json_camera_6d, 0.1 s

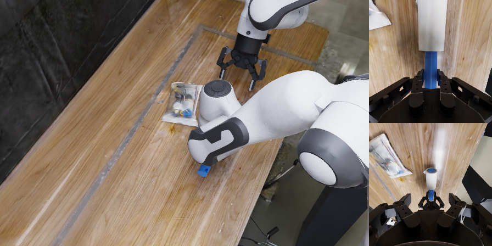R 158 -121 1254, -22 86 45, 90 36 -26, 85. L 82 104 1283, 0 58 81, 90 36 -26, 27. Camera 1158, 0 -58 -82
{"right": {"position": [0.158, -0.121, 1.254], "rotation": [0.385, -0.351, 0.854, 0.897, 0.359, -0.257], "gripper": 0.085}, "left": {"position": [0.082, 0.104, 1.283], "rotation": [0.442, -0.731, 0.520, 0.897, 0.360, -0.256], "gripper": 0.027}}

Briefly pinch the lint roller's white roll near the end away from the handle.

{"right": {"position": [0.161, -0.125, 1.248], "rotation": [0.385, -0.350, 0.854, 0.898, 0.355, -0.260], "gripper": 0.085}, "left": {"position": [0.081, 0.108, 1.291], "rotation": [0.438, -0.732, 0.523, 0.899, 0.359, -0.251], "gripper": 0.000}}
